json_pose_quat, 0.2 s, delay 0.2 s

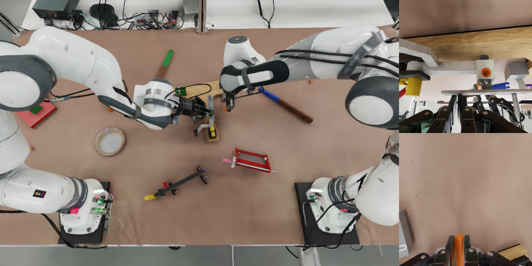R 404 -114 64, -28 -1 -96, -96 -3 28, 13. L 361 -23 104, 2 -86 -51, 100 3 -2, 7. Camera -53 19 934, 35 1 -94, 0 -100 -1
{"right": {"position": [0.404, -0.114, 0.064], "rotation": [0.101, 0.711, -0.690, -0.097], "gripper": 0.013}, "left": {"position": [0.361, -0.023, 0.104], "rotation": [0.349, 0.600, 0.628, -0.351], "gripper": 0.007}}

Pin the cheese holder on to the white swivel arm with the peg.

{"right": {"position": [0.404, -0.115, 0.063], "rotation": [0.101, 0.712, -0.689, -0.094], "gripper": 0.000}, "left": {"position": [0.360, -0.023, 0.110], "rotation": [0.349, 0.601, 0.628, -0.351], "gripper": 0.000}}
